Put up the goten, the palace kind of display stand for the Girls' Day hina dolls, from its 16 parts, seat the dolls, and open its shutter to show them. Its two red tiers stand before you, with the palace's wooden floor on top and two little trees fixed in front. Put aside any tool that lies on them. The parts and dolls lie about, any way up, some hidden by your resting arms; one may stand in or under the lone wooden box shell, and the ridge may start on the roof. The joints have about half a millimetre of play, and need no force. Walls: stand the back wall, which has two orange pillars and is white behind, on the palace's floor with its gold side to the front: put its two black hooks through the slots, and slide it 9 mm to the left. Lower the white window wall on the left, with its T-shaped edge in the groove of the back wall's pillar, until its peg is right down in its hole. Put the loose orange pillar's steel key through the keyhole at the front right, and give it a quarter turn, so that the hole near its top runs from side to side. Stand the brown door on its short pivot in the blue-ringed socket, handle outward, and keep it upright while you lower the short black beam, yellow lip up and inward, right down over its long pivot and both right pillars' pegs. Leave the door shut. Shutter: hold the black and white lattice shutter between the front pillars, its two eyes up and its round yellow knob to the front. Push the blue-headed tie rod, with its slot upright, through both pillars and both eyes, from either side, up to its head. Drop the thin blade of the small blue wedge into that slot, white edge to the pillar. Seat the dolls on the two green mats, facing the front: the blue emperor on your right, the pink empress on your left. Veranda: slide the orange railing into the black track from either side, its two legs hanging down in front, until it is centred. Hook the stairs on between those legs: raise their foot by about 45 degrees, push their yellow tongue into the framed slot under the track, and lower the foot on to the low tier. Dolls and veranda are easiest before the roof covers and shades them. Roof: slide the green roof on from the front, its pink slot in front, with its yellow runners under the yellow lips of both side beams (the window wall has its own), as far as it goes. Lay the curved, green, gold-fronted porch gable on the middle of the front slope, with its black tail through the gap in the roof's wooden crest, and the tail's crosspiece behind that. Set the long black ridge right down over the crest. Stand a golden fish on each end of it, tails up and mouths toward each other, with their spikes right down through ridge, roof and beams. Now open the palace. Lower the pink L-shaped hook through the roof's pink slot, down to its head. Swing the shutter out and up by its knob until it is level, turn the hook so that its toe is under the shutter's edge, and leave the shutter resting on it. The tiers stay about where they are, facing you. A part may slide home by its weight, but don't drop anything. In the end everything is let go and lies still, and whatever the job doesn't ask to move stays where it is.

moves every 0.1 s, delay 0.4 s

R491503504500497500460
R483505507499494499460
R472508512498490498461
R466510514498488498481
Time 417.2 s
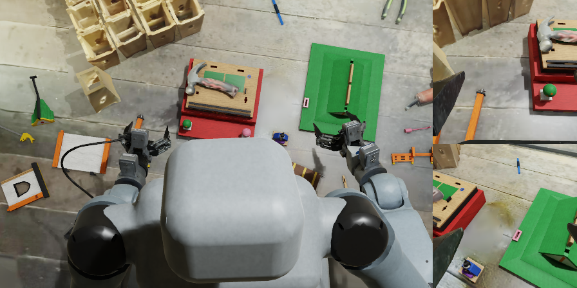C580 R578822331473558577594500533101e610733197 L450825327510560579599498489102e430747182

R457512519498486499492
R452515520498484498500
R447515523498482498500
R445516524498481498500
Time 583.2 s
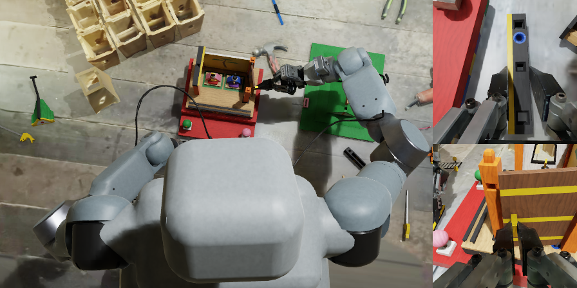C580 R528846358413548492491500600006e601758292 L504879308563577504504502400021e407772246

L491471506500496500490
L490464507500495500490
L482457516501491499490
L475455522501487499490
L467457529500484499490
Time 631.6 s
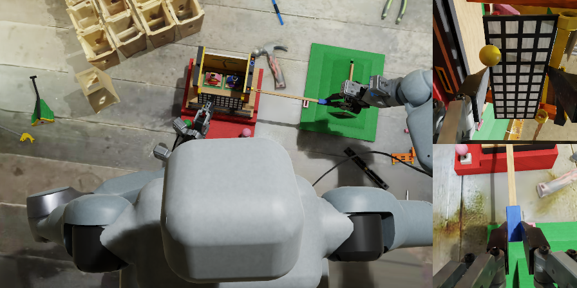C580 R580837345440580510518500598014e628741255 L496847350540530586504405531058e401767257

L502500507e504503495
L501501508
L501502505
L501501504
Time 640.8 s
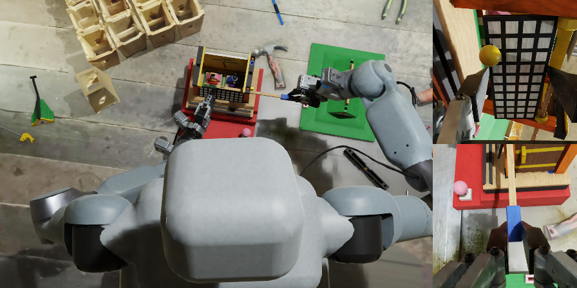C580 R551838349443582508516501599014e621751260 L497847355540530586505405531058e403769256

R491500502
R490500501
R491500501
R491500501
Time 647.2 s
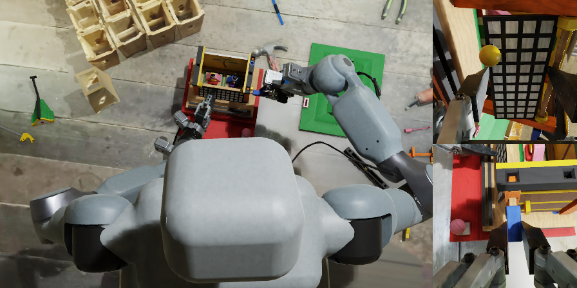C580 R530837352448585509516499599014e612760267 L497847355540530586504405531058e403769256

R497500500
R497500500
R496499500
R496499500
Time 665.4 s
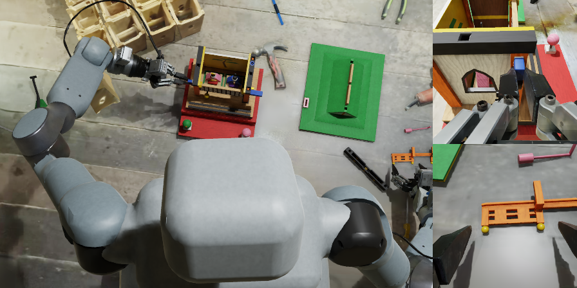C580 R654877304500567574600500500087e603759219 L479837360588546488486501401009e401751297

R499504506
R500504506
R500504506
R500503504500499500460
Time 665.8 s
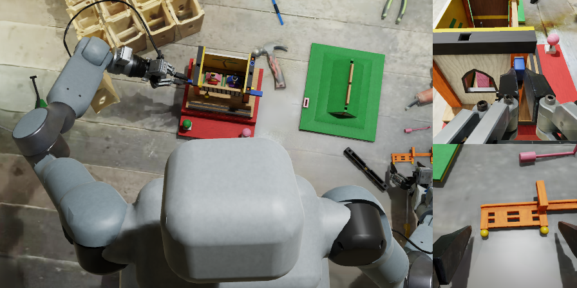C580 R654880306500567574600500500087e602761221 L479837360588546488486501401009e401751297

R500501501500499500460
R500500500500500500460
R500500500500500500460
R500500500500500500460
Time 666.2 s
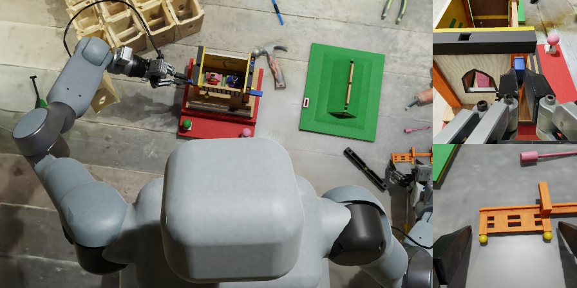C580 R654881307499567574600500501078e603762224 L479837360588546488486501401009e401751297

R500500500500500500460
hold
hold
hold
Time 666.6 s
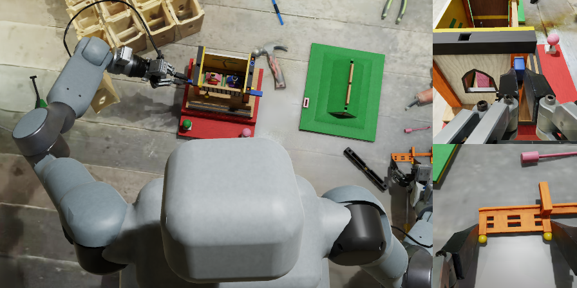C580 R654881307499567574600500501070e603762224 L479837360588546488486501401009e401751297

hold
L500500499500500500514
L500500499500500500509
L500500499500500500507
L500498501
L500498501
L500498500
R499493500500499499490 L490493501
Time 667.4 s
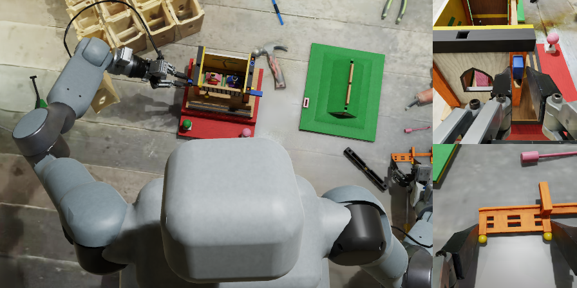C580 R654881307499567574600500501070e603761223 L479838360588547488486501401017e400750297

R497486501500498498490 L481488502
R495477502500496496490 L470480502499497498540
R494471503500495496490 L467474501499495497540
R486471505500490490490 L461470490495489495540
R480474508500486485490 L462464480492484492534
R470476510500481482490 L463466472489480491523
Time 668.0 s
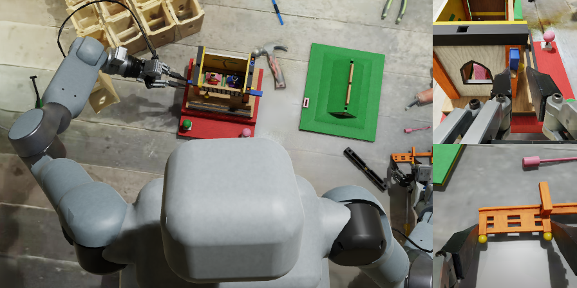C580 R653877307500567574600497503070e603758218 L473834360588546489488500401027e396748293

R467475511499479480490 L470465472486478490512
R466475511499479480490 L477470473486480492500
R466476511499479480490 L481474477487482493500
R467478510499479480490 L488478482489486494500
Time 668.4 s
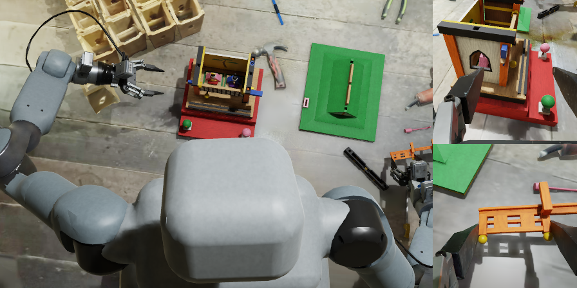C580 R647867309500569573595478521070e604750208 L456822355593537506511489401077e382741279

R467479510499479480490 L490483484490488495500
R467481510499479480490 L494486490493491496500
R468482510499479480490 L495490492495494498500
R468484510499479480490 L499492497498497498500
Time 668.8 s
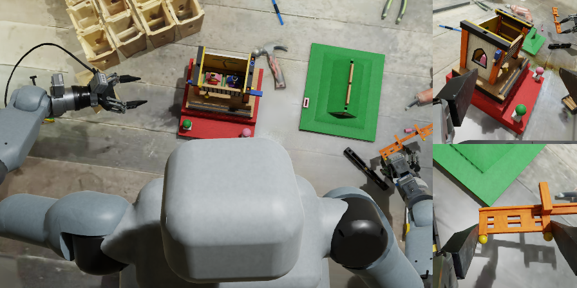C580 R634857313500571570571450550070e608740201 L445812346591531526537466413079e370729261

R469485510499479480490 L501494499
R468487510499479480490 L502495501
R469488509499479480490 L502495502
R469491509499480480490 L501495502
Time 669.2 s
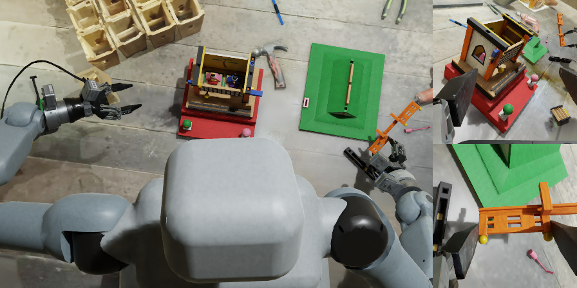C580 R624852316501572569540436566070e612734200 L443810343590531532543460419079e367723256

R470493509499480480490 L501495502
R469495510499479481490e519494523 L501495502
R470495512499479480490e519496527 L501496502
R470497511498480480490 L501496502
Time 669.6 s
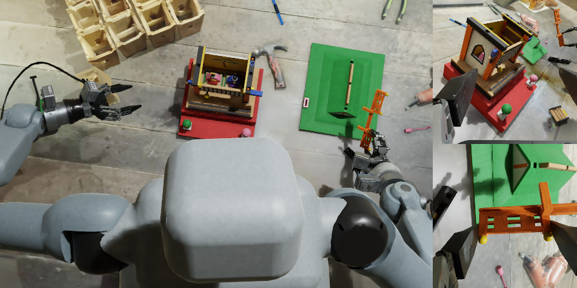C580 R613847320503573568498432573070e618729204 L443810343590531532542459419079e367723256

R469498511499480480490 L501497502
R470499512499480480490 L501497501
R470501511499480480490 L501497501
R471501513499480480490 L501497502
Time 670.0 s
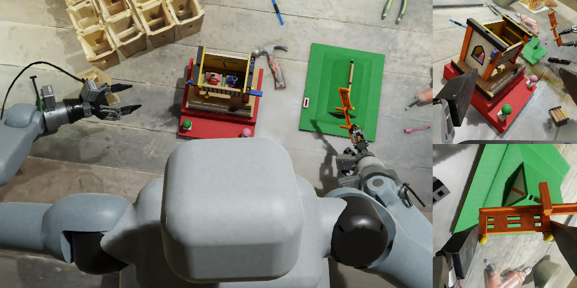C580 R602846323506574567457441568070e625728213 L443809343590531532542459419079e367723256

R471503512499480480490 L501497502
R471503513499480480490 L501497501
R471505512498480480490 L501497501
R473506512499482482490 L501497501
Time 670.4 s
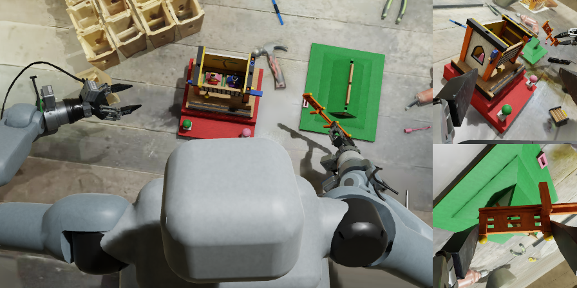C580 R591846327508573568424461551070e627732223 L443809343590531532542459419079e367723256

R475506512499484484490 L501497502
R475514508499490489490 L501497502
R475519508500495494490 L501498501
R480519504500497497490 L501498501
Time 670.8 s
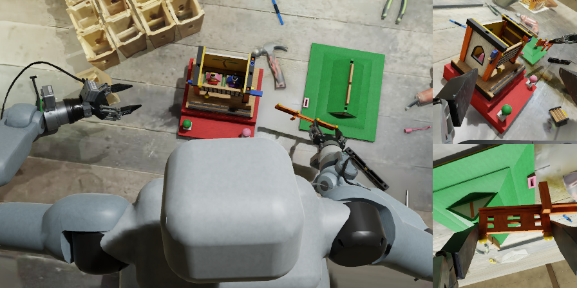C580 R580848332510572569404487526070e625741229 L443809343590531532542459419079e367723256

R487514504 L500498501
R495507502
R499502501
R502500501
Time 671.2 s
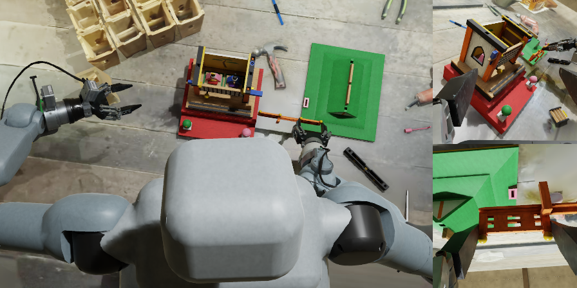C580 R570854335510571569401498516070e619750232 L443809343590530532542459419079e367723256

R502500502
R502500502
R501499502
hold
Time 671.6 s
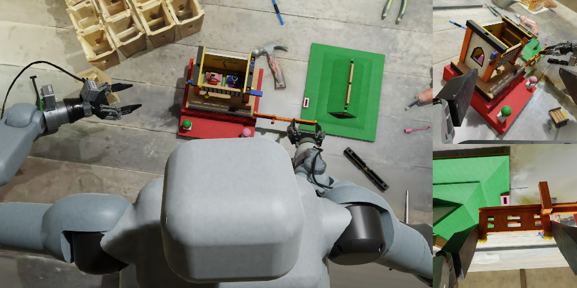C580 R568856335510571569401499516070e617753233 L443809343590530532542460419079e367723256

hold
hold
hold
R499502502
R497504502
R496505501
R498503500
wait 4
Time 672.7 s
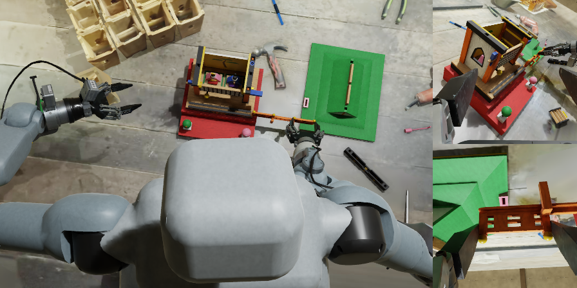C580 R567857336510571570401499516070e616754233 L443809343590530532542460419079e367723256

R499501500
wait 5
R499500500
R498500500
R497500500
R497500501
R498500501
R496500501
R494500501
R492500501
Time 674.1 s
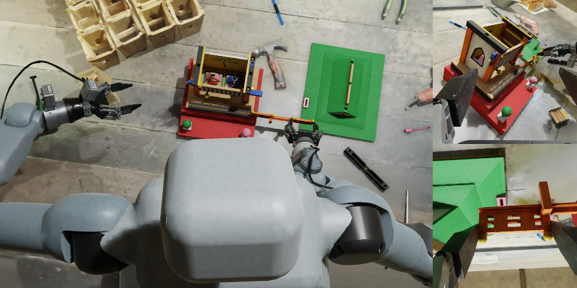C580 R566857336510571569401499516070e615755233 L443809343590530532542460419079e367723256

R493500501
R495500501
R495500501
R494500501
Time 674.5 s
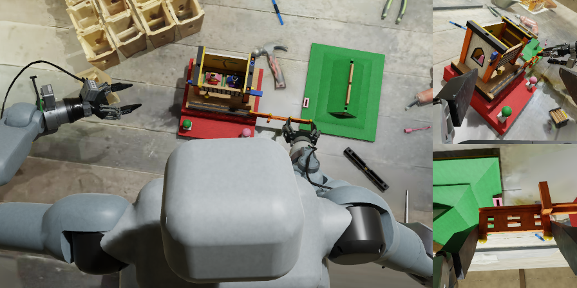C580 R564857337510571570401499516070e613756233 L443809343590530532542460419079e367723256

R493500500
R493500501
R494500501
R494500501
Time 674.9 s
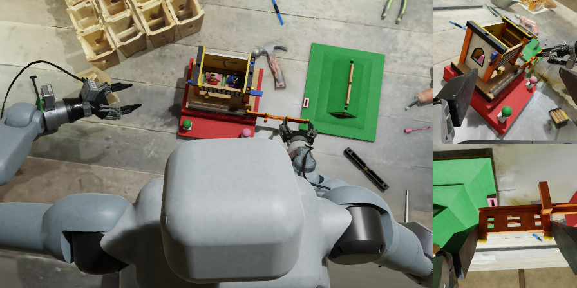C580 R562857337510571570401499516070e612758233 L443809343590530532542460419079e367723256

R494500501
R493500501
R493500501
R495500500
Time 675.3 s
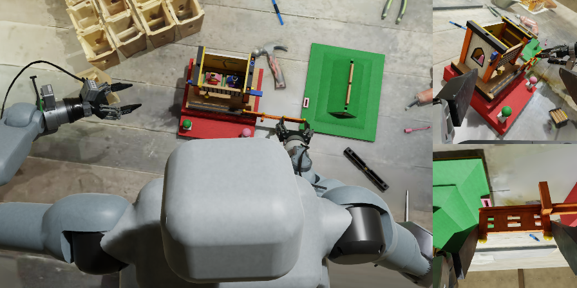C580 R559857337510571570401499516070e610759234 L443809343590530532542460419079e367723256

R497500500
R497500500
R497500500
R497500500
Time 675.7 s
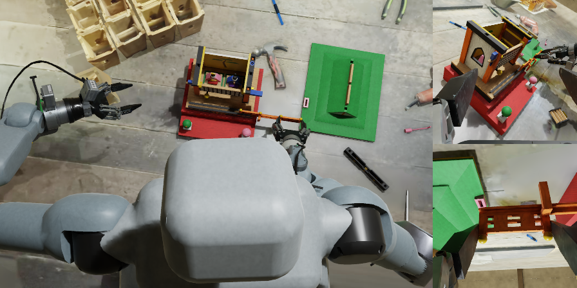C580 R556857338510571570401499516070e609760234 L443809343590530532542460419079e367723256

hold
hold
hold
hold
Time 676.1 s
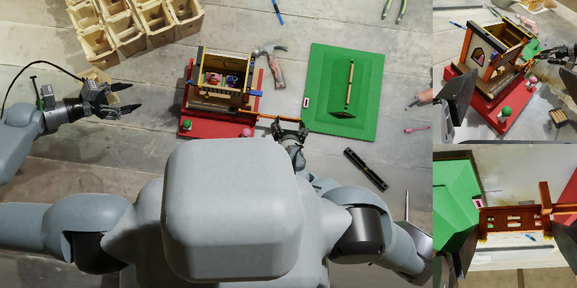C580 R556857338510571570401499516070e608761234 L443809343590530532542460419079e367723256

R497500500500500499514
R494500501500500499506
R492500501
R494500501
R492500501
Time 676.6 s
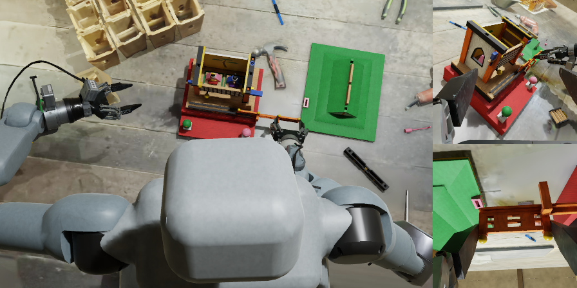C580 R555857338511571570401500516074e607762234 L443809343590530532542460419079e367723256

R492501501
R491501501
R492501500
R491500500
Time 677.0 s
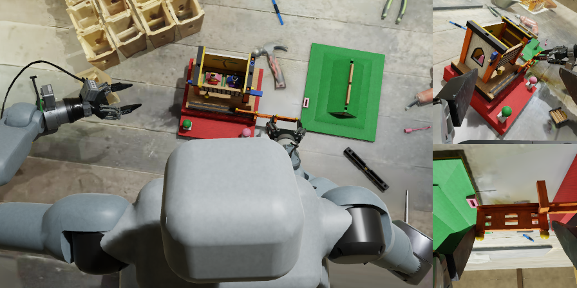C580 R552857338511571570401500516076e606763235 L443809343590530532542460419079e367723256

R493500501
R494500502
R493500501
R493500501
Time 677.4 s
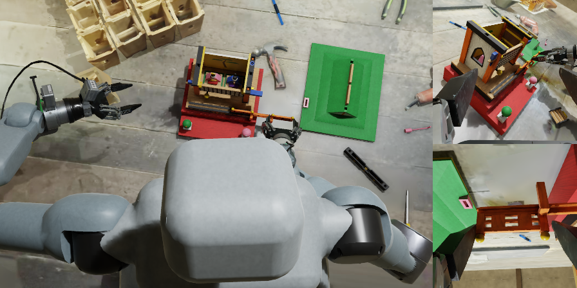C580 R549857339511571570401500516076e604765235 L443809343590530532542460419079e367723256

R494500501
R494501501
R494501501
R493500501
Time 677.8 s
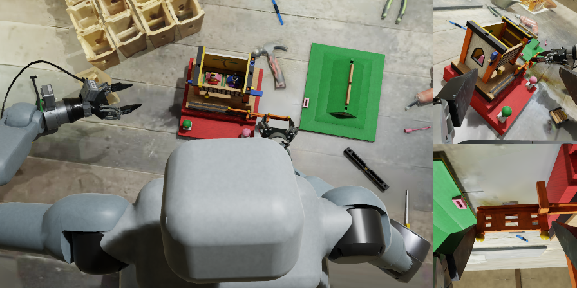C580 R546857339511571570401500516076e602766235 L443809343590530532542460419079e367723256

R494500501
R494500501
R494501501
R493500501
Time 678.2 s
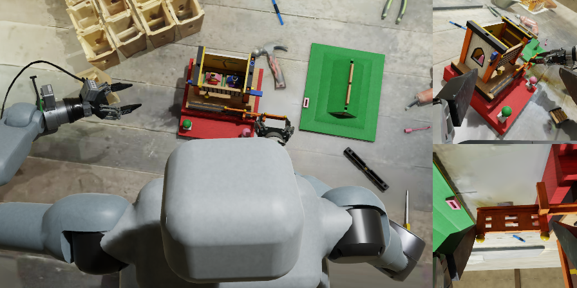C580 R543857340511571570401500516076e600768236 L443809343590530532542460419079e367723256

R493500501
R494500501
R494501501
R494501501
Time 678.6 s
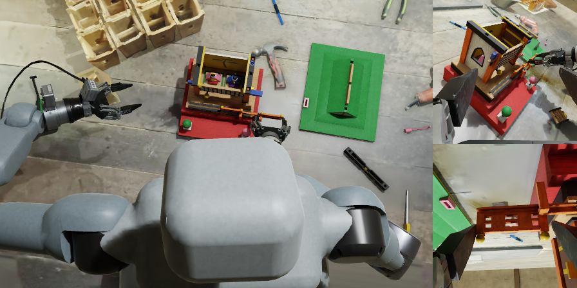C580 R540857340511571570401500516076e598769236 L443809343590530532542460419079e367723256

R494500501
R494500501
R493500501
R493501501
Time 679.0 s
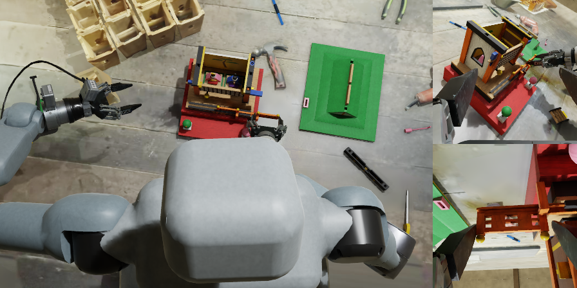C580 R537857340511571570401500516076e596770237 L443809343590530532542460419079e367723256

R494501501
R494500501
R494500501
R493500501
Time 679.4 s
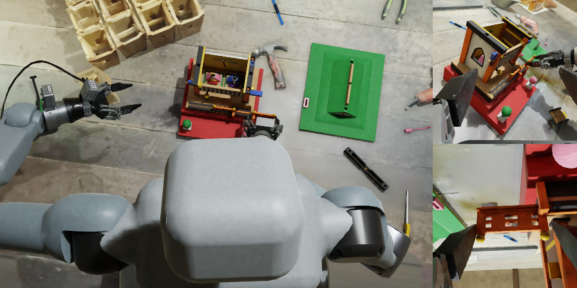C580 R535857341511571570401500516076e593772237 L443809343590530532542460419079e367723256

R494501501
R494501501
R494500501
R493500501
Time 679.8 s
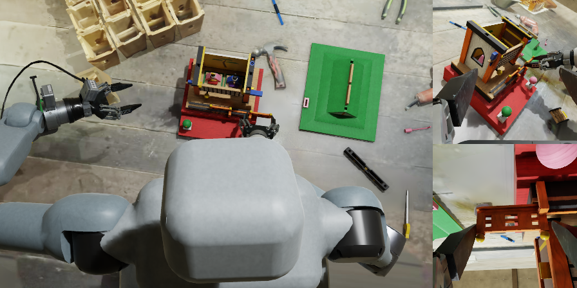C580 R532857341511571570401500516076e591773238 L443809343590530532542460419079e367723256

R493500501
R494501501
R494501501
R494501501
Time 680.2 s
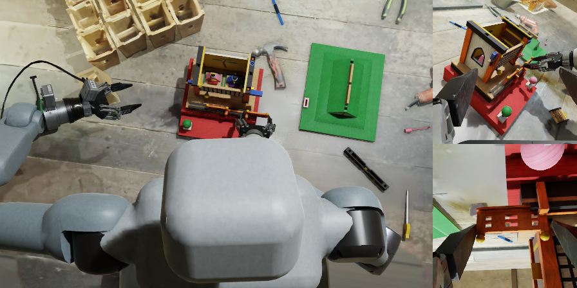C580 R529857342511571570401500516076e589774239 L443809343590530532542460419079e367723256

R494500501
R494500501
R494500502
R494501501
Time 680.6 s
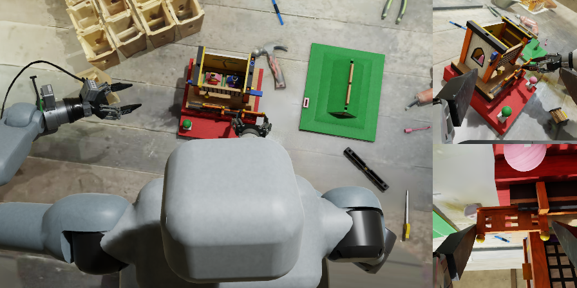C580 R526857342511571570401500516076e587775239 L443809343590530532542460419079e367723256

R494501501
R493501501
R493500501e499502507
R494500501e500501508
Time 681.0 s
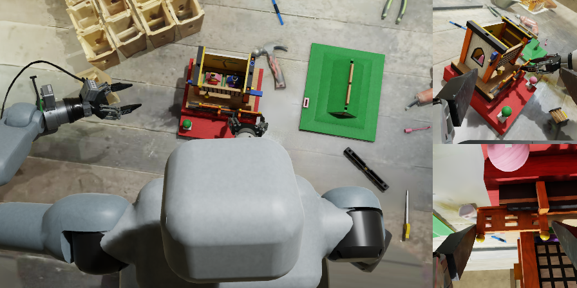C580 R523857343511571570401500516076e584776240 L443809343590530532542460419079e367723256

R494500502
R495501501
R493500501
R494500501
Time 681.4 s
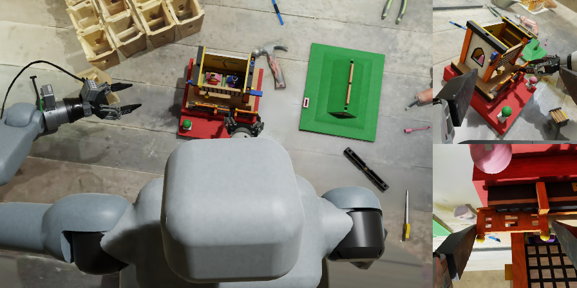C580 R520857343511571570401500515076e582777242 L443809343590530532542460419079e367723256

R494500501
R494501501
R496501501e501500507
Re504500507
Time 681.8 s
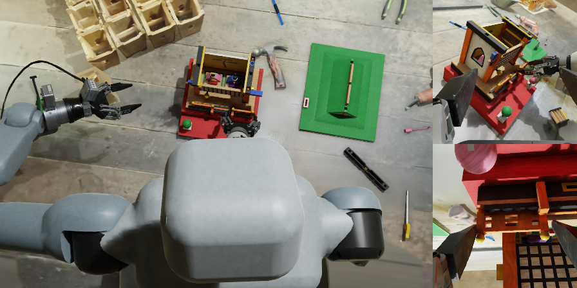C580 R517857344511571570401500516076e581778243 L443809343590530532542460419079e367723256

hold
R503501500
R503501499
R502501500
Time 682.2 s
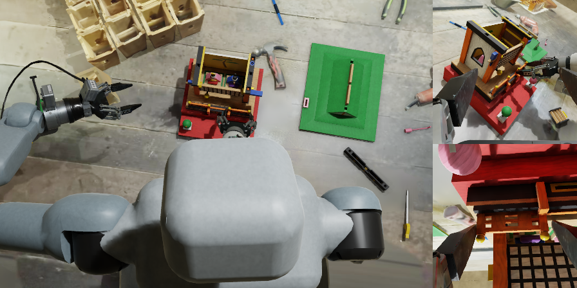C580 R515857344511571570401499515076e580778245 L443809343590530532542460419079e367723256

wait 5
R503500499
R505500499
R504500499
hold
hold
hold
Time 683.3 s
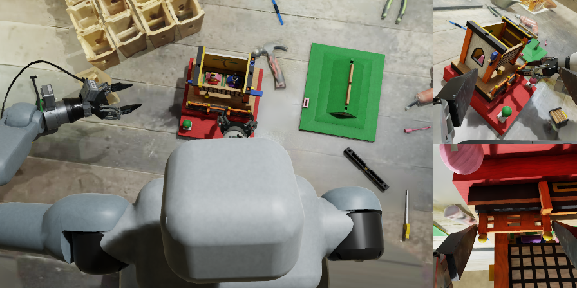C580 R516857344511571570401500516076e580778245 L443809343590530532542460419079e367723256

hold
hold
hold
R500500500500500500506
R500500500500500500506
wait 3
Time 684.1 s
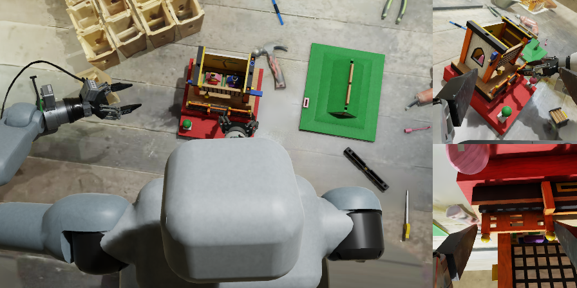C580 R517857344511571570401500516077e581778245 L443809343590530532542460419079e367723256

hold
hold
R500491497499500501500 L506495500497498501491
R501481494499499502500 L511490501495496502491
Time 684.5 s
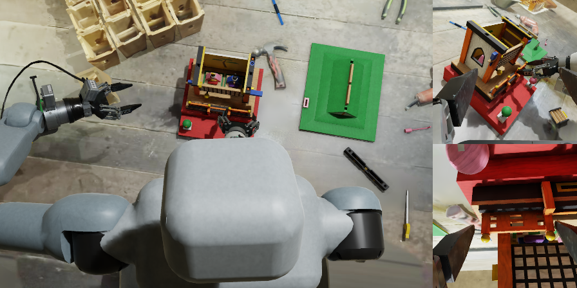C580 R517857344511571570401500516081e582777245 L443809343590530532542460419079e366721255

R501473493499499503500 L521483499492494503493
R501470492499500503500 L526479498489492503500
R507476497498499508500 L535472495487490503500
R514484501496497512500 L540470495485488504500
R525486505495496515500 L543469492484488504500
R525485505494496518500 L543471491485488504500
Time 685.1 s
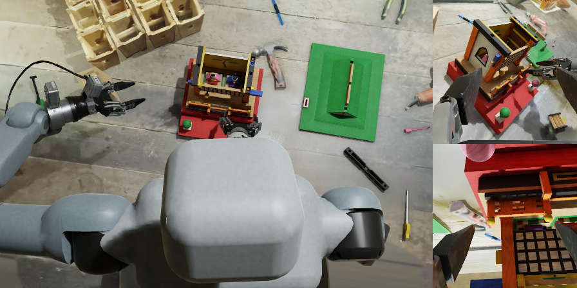C580 R518849341508573568401497515081e588775243 L448804345584539537553453429071e364714253

R531485503493496519500 L540477490486489504500
R532485500493496520500 L539480489486490504500
R534486494493496520500 L534486490487491504500
R533488489493496519500 L534488489489492503500
